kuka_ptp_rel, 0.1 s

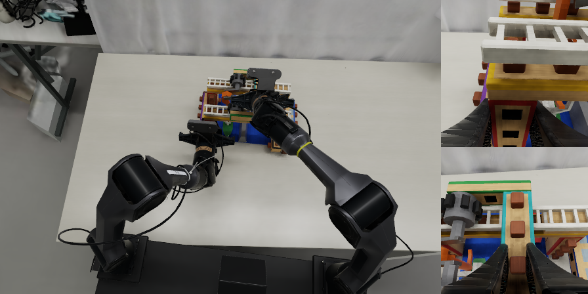R joints 42 112 -91 -39 44 60, 447 -37 221, 71 3 -70, 5 -100 1, 15. L joints -46 115 -45 -60 -51 24, 399 103 110, 92 3 -39, 3 -100 -1, 31. Camera -38 35 950, 39 3 -92, 11 -99 2

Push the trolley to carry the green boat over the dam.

R: PTP_REL {A1 0.35, A2 0.43, A3 -0.72, A4 0.03, A5 0.43, A6 0.10}
R: GRIP(14.7)
L: GRIP(0.0)
